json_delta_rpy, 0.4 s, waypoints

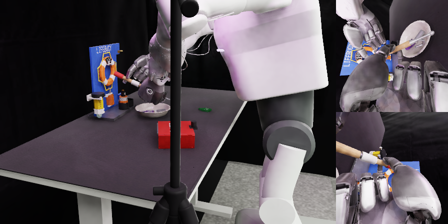R 522 60 163, 23 91 -35, -42 42 81, 9, tips -44 -87 190, -44 -106 193, -28 -78 95, -8 -81 90, 11 -88 80. L 424 46 119, 25 -93 -26, 15 31 -94, 11, tips -44 89 186, -45 110 188, -28 84 91, -7 86 85, 10 93 75. Camera -27 1183 391, 30 -91 -28, -95 -31 0

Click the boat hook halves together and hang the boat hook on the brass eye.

{"right": {"position": {"x": -0.2, "y": -0.2, "z": -0.5}, "rotation": {"roll": -0.1, "pitch": 0.1, "yaw": 0.1}, "grip": 0.00, "thumb": {"thumb_x": -0.4, "thumb_y": 0.6, "thumb_z": 0.4}, "index": {"index_x": 0.1, "index_y": 0.3, "index_z": -0.1}}, "left": {"position": {"x": 5.3, "y": 1.0, "z": 1.7}, "rotation": {"roll": 0.0, "pitch": 0.0, "yaw": 0.1}, "grip": 0.00, "thumb": {"thumb_x": -0.3, "thumb_y": -0.5, "thumb_z": 0.3}, "middle": {"middle_x": 0.1, "middle_y": -0.1, "middle_z": 0.1}}}
